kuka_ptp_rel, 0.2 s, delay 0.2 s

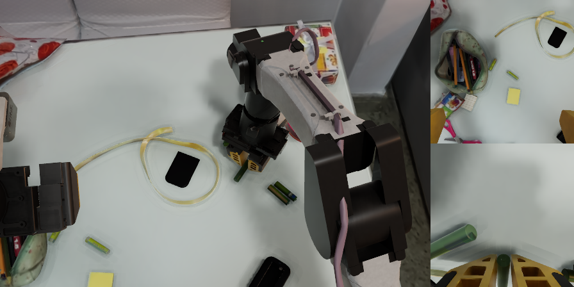R joints 13 141 118 -76 -9 48, 423 -58 13, -18 13 -98, -59 -81 0, 10. L joints 14 77 97 -84 6 12, 272 228 301, 44 0 -90, 0 -100 0, 94. Camera 60 32 786, 46 -4 -89, -9 -100 0

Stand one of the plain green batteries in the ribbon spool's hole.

R: PTP_REL {A1 0.80, A2 -1.95, A3 0.95, A4 -1.51, A5 1.94, A6 1.05}
R: GRIP(3.8)
